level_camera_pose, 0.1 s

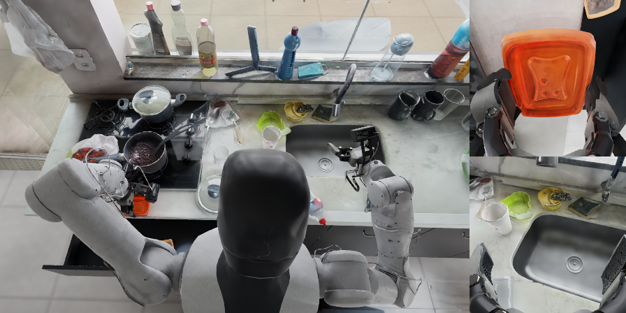R 377 827 545, -26 28 92, 96 1 27, 120. L -400 1064 395, 7 100 -2, -4 -1 -100, 76. Camera 1103, -1 87 50, 100 1 0
R594707386474528592596501527120 L400766349507600498496499400076

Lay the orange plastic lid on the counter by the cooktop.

L399771354507600498496499400066
